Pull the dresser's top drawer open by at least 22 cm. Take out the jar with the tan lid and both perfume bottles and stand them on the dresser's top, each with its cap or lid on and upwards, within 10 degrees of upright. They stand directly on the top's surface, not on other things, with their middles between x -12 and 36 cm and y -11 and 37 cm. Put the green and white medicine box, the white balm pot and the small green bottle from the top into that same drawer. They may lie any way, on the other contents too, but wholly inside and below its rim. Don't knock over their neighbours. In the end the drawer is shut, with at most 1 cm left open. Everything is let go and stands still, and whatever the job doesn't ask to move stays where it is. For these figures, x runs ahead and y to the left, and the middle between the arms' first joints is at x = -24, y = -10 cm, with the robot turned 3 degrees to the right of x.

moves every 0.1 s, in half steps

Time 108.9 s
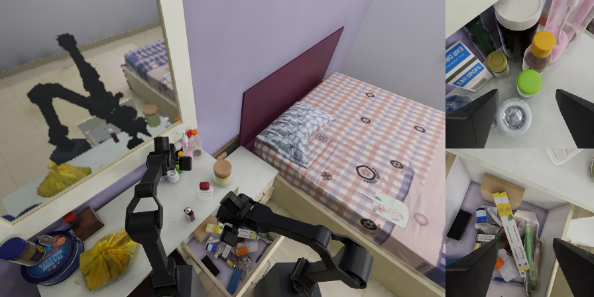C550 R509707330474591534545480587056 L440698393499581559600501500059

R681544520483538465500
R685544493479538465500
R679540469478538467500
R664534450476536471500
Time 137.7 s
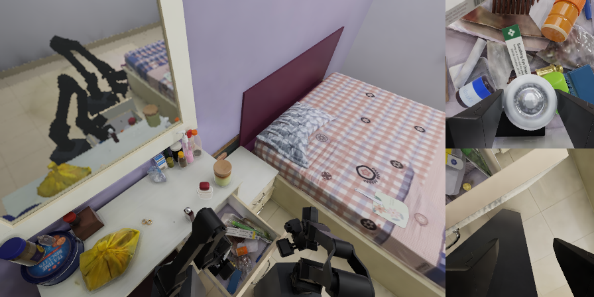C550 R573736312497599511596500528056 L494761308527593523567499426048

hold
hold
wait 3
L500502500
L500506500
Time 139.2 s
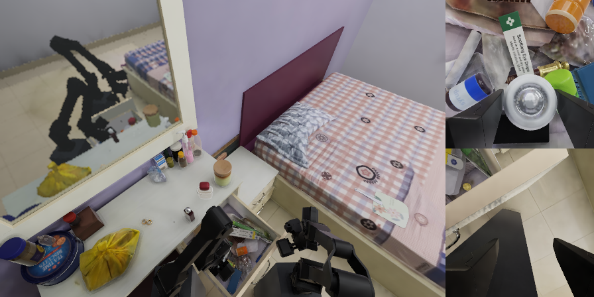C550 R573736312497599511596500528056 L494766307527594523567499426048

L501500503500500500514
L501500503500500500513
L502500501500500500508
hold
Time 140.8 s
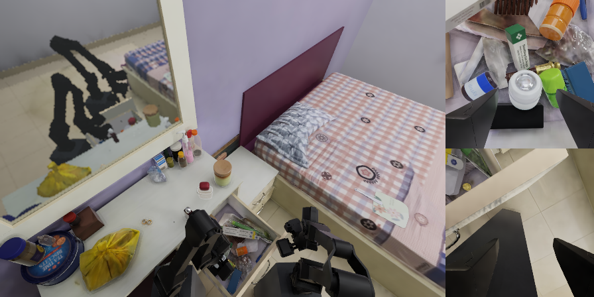C550 R573736312497599511596500528056 L493758307527594523567499426059

hold
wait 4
L504500502
L507496499499502502500
L512494499498504504500
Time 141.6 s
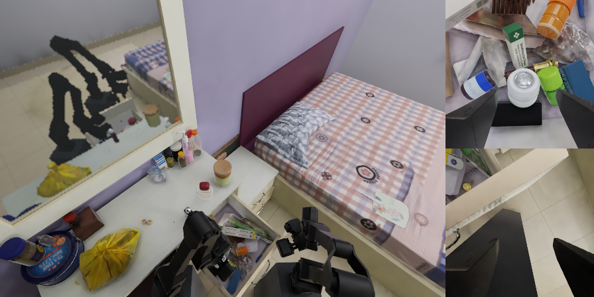C550 R573736312497599511596500528056 L493757306526594522566499425059

L516490499497506505500
L521486497496508505500
L521482493495508506500
L522478491495510506500
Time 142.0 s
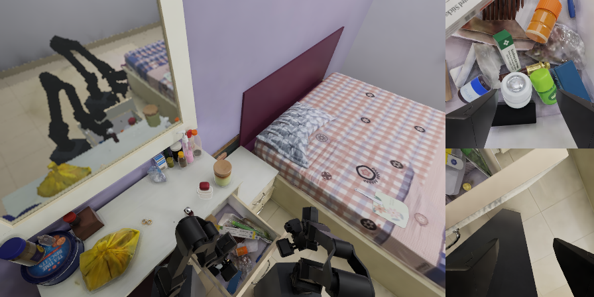C550 R573736312497599511596500528056 L497754305523596518562500421059

L523472489497510507500
L521466488496512509500
L519460484496510509500
L517454484494510508500
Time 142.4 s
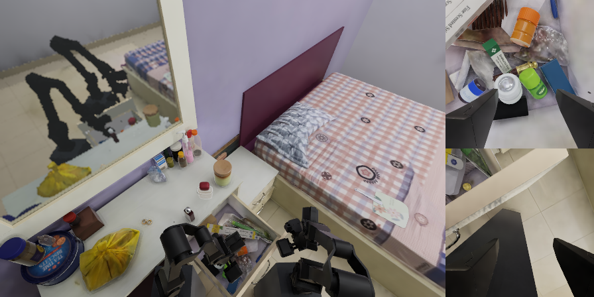C550 R573736312497599511596500528056 L501747302519597513556500417059

L512448479494512508500
L509444477495512511500
L506442474495512511500
L501440476496510509500
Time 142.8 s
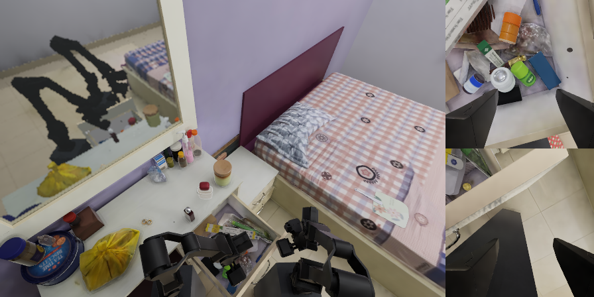C550 R573736312497599511596500528056 L503735298513599508549501413059

L495438473496512509500
L489440472496512509500
L486442473498510508500
L483446476498508508500
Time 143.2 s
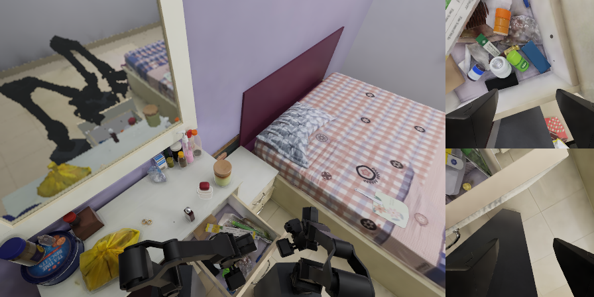C550 R573736312497599511596500528056 L501723293507600505542501409059

L484450479497508505500
L483458481497506505500
L484468483497506505500
L488476488
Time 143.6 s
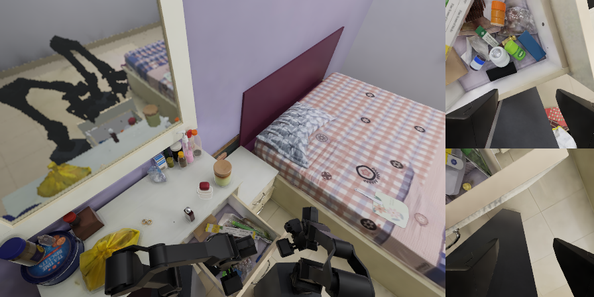C550 R573736312497599511596500528056 L498715290504600503538502408059

L494484495
L499494497
hold
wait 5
R496500505
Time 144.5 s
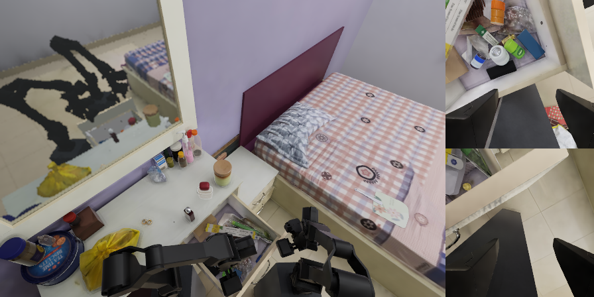C550 R572736312497599511596500528056 L497714289504600503538502407059

R489500508
R485500517
R482500520
R488500512
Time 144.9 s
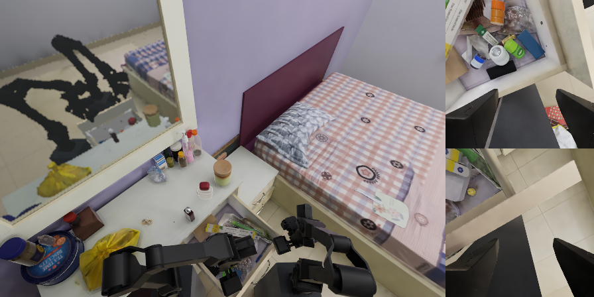C550 R569736315496599511596501528056 L497714289504600503538502407059

R488500512502498501500
R481500516502496501500
R478500518504496502500
R478500518504494502500
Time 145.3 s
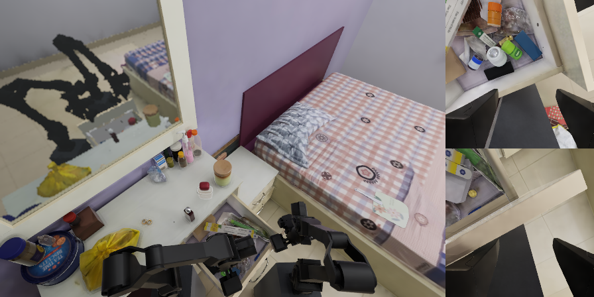C550 R566736317496599512595500530055 L497714289504600503538502407059

R476500517505494503500
R474500517505494503500
R473500518505494503500
R475500519505492503500
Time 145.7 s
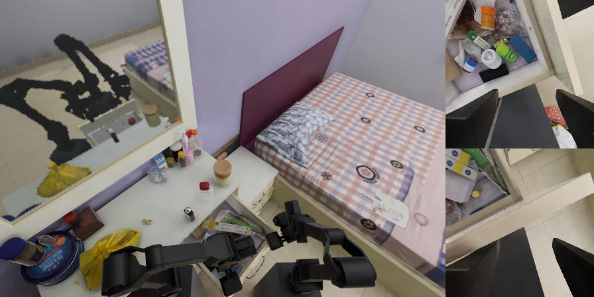C550 R562736321495599515594500534054 L497714289504600503538502407059

R474500521505492503500
R473502518505492503500
R474500517505492503500
R474500517507492503500
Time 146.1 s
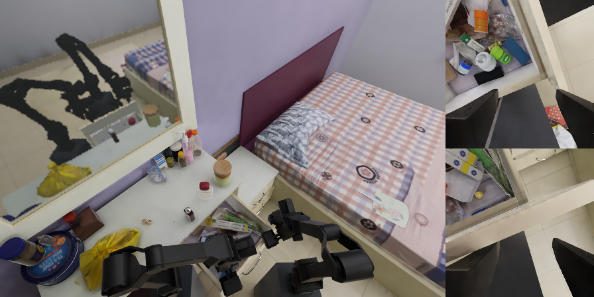C550 R557736324492598518592500540054 L497714289504600503538502407059

R473500518508492502500
R473500520508490502500
R473500518507490503500
R474500517507490503500
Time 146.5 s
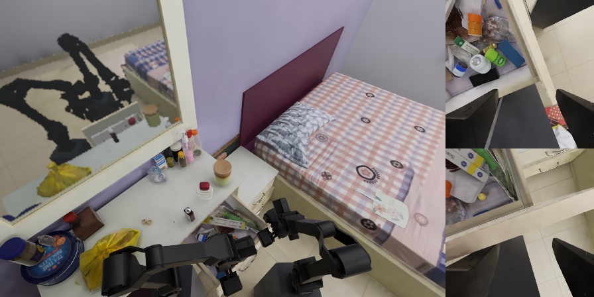C550 R552737327490597522589499545054 L497714289504600503538502407059

R473500518507492503500
R474500517505492503500
R473500518505492503500
R473500518507492503500
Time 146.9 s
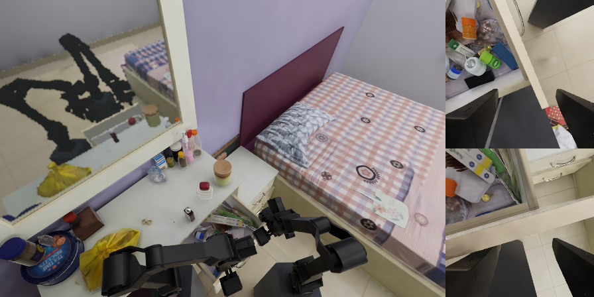C550 R548737330487596525586498551054 L497714289504600503538502407059

R473500518507492503500
R472500517507492503500
R474500517507492503500
R474500517507492503500
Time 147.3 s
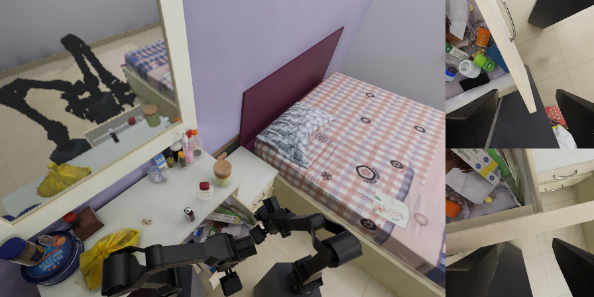C550 R543737333484594529583497555054 L497714289504600503538502407059

R473500518507492503500
R471500519507492503500
R472500517506492505500
R473500518506492505500
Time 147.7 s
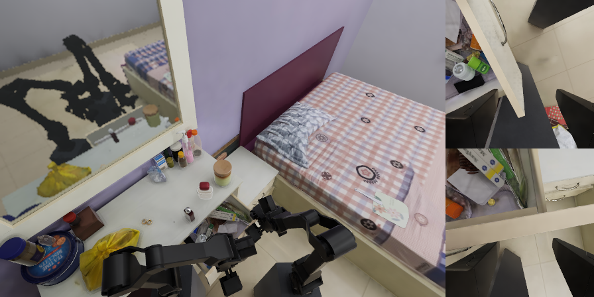C550 R538738336480593532581497559054 L497714289504600503538502407059

R472498517506494505500
R472498517507494503500
R472500517507492503500
R471498519506492505500
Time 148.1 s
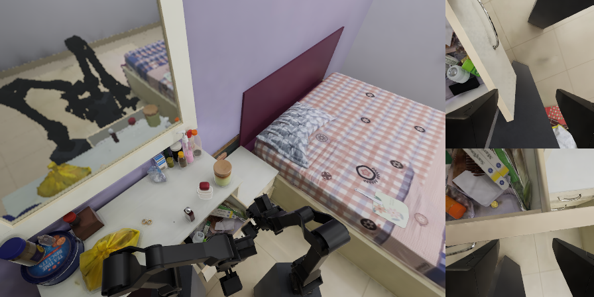C550 R533738339477591534578496563054 L497714289504600503538502407059

R474500517506494505500
R472500517506494505500
R472500517506494505500
R472498517506494505500
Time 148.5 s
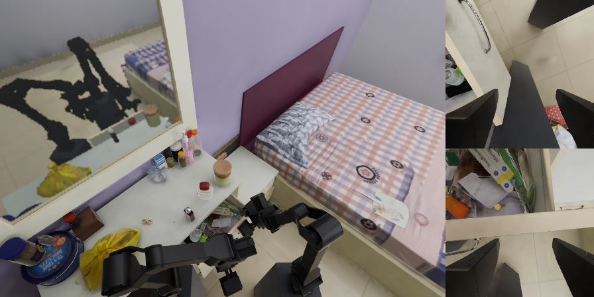C550 R528738343473589537575496566054 L497714289504600503538501407059

R473496518506494505500
R472498517506494505500
R473498518506494505500
R473498518506496505500
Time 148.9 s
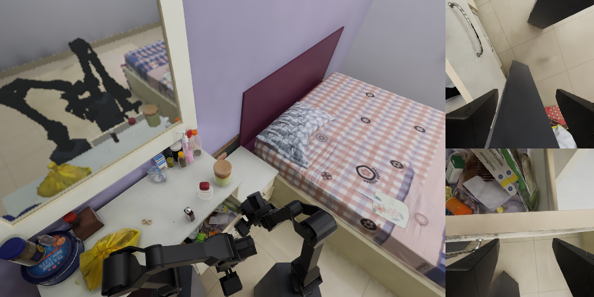C550 R524738346469587539573495568054 L497714289504600503538501407059

R471498519507496508500
R472498517505496507500
R473498518505496507500
R473498518505498507500
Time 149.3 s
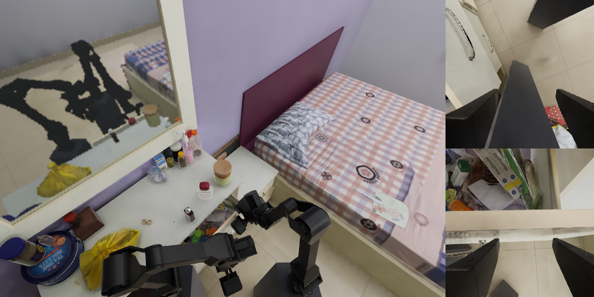C550 R519738349465584541571496570054 L497714289504600503538501407059

R473496520505498507500
R475496519505498509500
R475498519505498509500
R476498517504498506500
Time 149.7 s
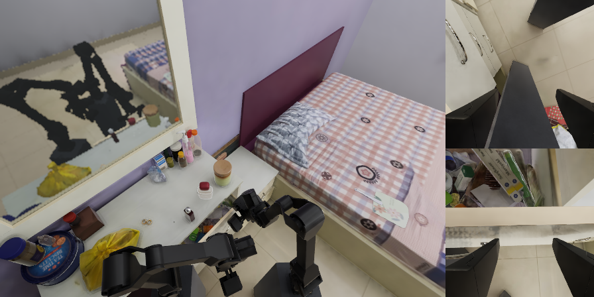C550 R514739353460581543571497570054 L497714289504600503538501407059

R481496513
R484498510502500505500
R483498512504500506500
R483498512504498506500
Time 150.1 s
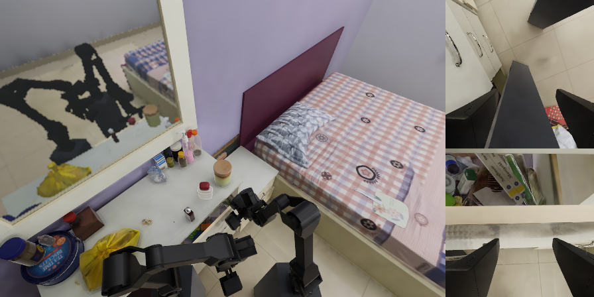C550 R511739355458579544571498571054 L497714289504600503538501407059

R486498511
R489498510
R487496509503500504500
R488496512504500506500
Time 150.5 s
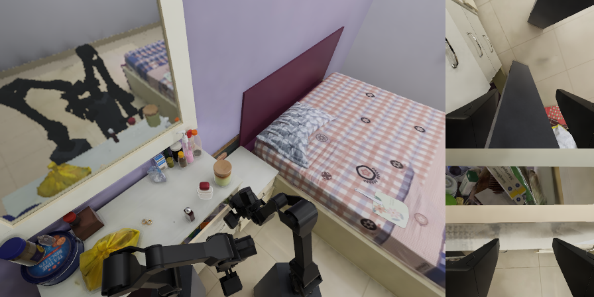C550 R509739356456578545570498571054 L497714289504600503538501407059

R489498508
R488496507
R489496508503498504500
R489498508
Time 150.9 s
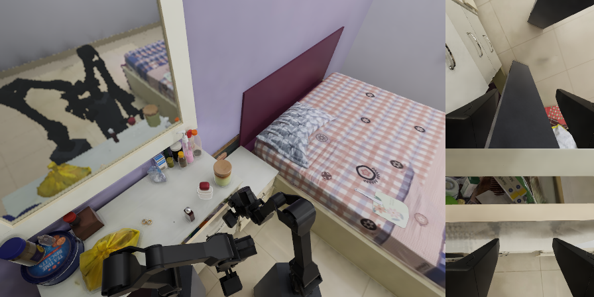C550 R508739357454576546570499571054 L497714289504600503538501407059

R489498508
R488498506501500503500
R490496506
R490496506503498504500
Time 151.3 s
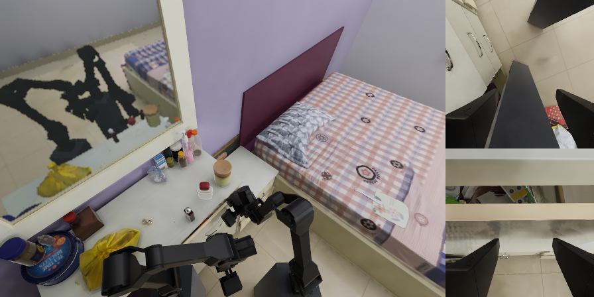C550 R506739359454576546570500571054 L497714289504600503538501407059

R491498505
R492498507
R490498506501500503500
R491498505
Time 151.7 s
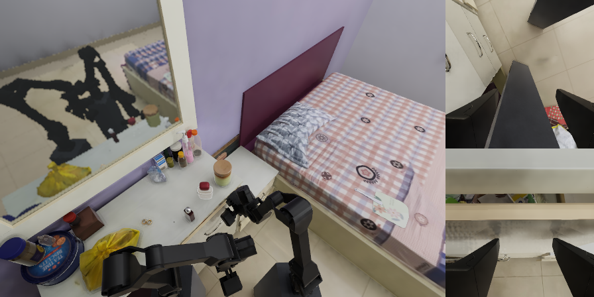C550 R505738360452575546570500572054 L497714289504600503538501407059

R494498504
R496498503
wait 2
R497498501
R497498501
R507492495
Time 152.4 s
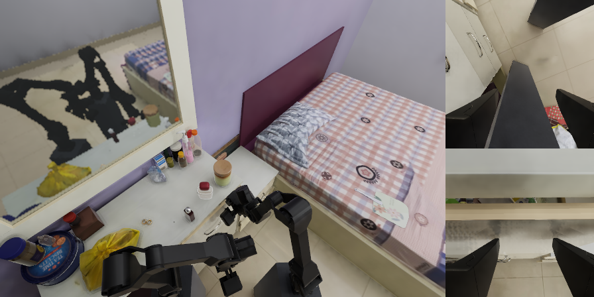C550 R504738360452574546570500572054 L497714289504600503538501407059

R526478479
R549466459
R564464446
R559472442
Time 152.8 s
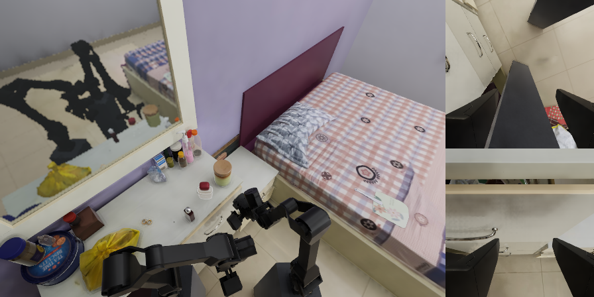C550 R513731352451574547570501572054 L497714289504600503538501407059

R540482459
R518492482
R506500496
hold
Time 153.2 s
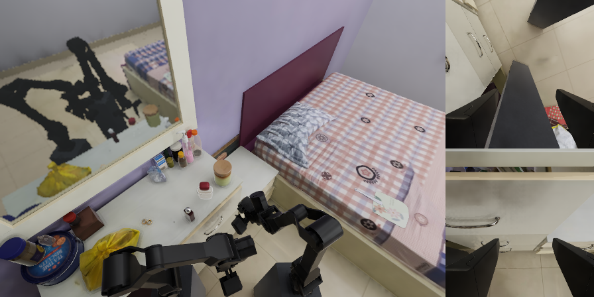C550 R516729348451574547569501572054 L497714289504600503538501407059

hold
hold
hold
hold
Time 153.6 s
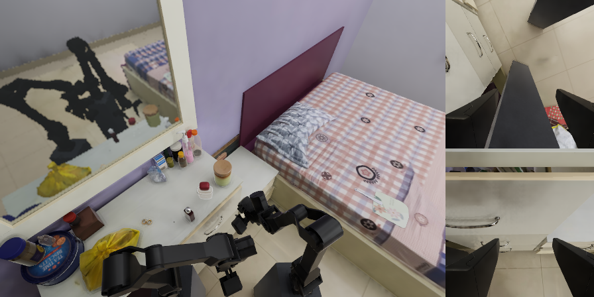C550 R516729348451574547569501572054 L497714289504600503538501407059

hold
hold
hold
hold
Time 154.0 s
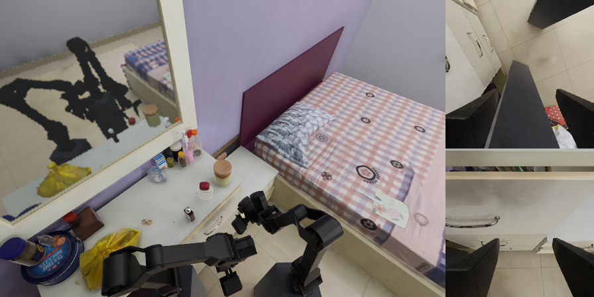C550 R516730348451574547569501572054 L497714289504600503538501407059

hold
hold
hold
hold
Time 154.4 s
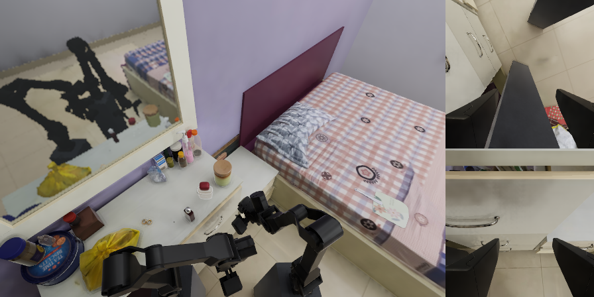C550 R517730348451574547570501572054 L497714289504600503538501407059

done
